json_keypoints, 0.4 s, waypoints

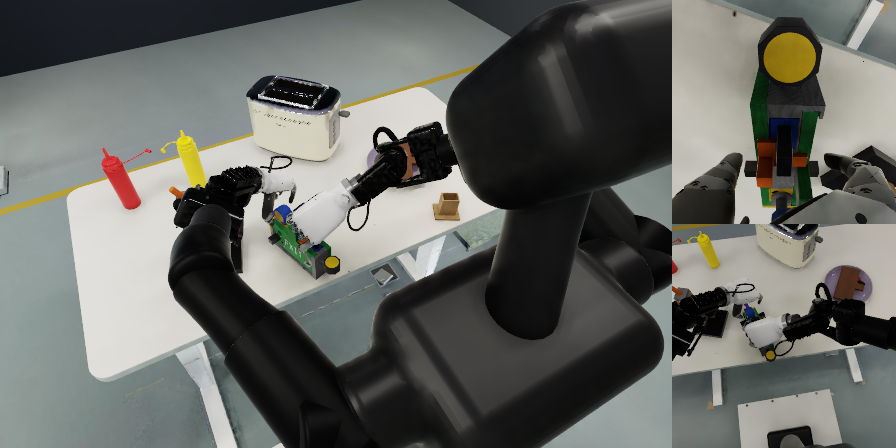R 435 49 94, 33 11 -94, -31 95 1, 61, tips -21 104 188, -19 181 202, -34 117 152, -55 123 145, -76 129 139. L 535 74 100, -12 -8 -99, 55 -84 0, 71, tips 19 114 170, 20 215 181, 30 145 130, 52 150 125, 74 154 119. Camera -105 274 811, 58 -31 -75, -47 -88 0
{"right": {"points": [395.4, 35.1, 206.2, 447.3, 9.8, 93.4, 422.3, 87.3, 93.9], "thumb": [-21.1, 103.9, 188.0], "index": [-19.0, 181.1, 201.5], "middle": [-33.8, 117.4, 151.8], "ring": [-54.9, 123.2, 145.2], "little": [-76.0, 129.3, 139.4]}, "left": {"points": [549.3, 83.1, 218.6, 560.0, 35.6, 99.8, 510.0, 111.9, 99.8], "thumb": [19.0, 113.6, 169.5], "index": [20.2, 214.6, 180.8], "middle": [30.3, 145.3, 130.4], "ring": [52.2, 150.1, 124.8], "little": [73.6, 154.0, 119.1]}}

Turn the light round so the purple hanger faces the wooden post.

{"right": {"points": [391.8, 33.8, 215.7, 444.5, 5.0, 102.7, 417.4, 89.5, 103.4], "index": [-19.1, 181.0, 201.6]}, "left": {"points": [549.3, 83.2, 218.7, 561.6, 33.2, 99.9, 508.4, 114.3, 99.9], "thumb": [19.1, 114.2, 169.7], "index": [20.3, 214.1, 181.0], "little": [73.5, 154.0, 119.0]}}
